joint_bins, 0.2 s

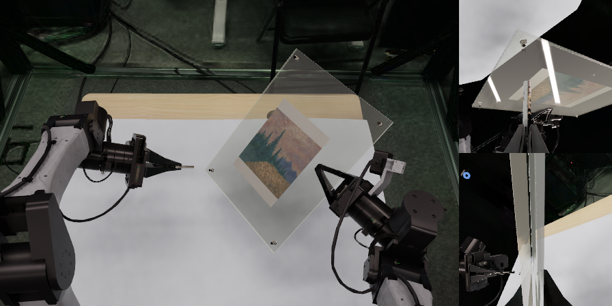R joints -17 63 25 28 -54 42, 325 -185 216, 79 61 -10, 34 -55 -76, 5. L joints 4 111 84 -65 67 -50, 365 103 162, 5 -92 -38, 81 -18 56, 5. Camera -4 -15 849, 50 1 -86, 0 -100 -1

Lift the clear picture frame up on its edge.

128 128 128 129 128 128 0 126 129 127 134 127 123 1
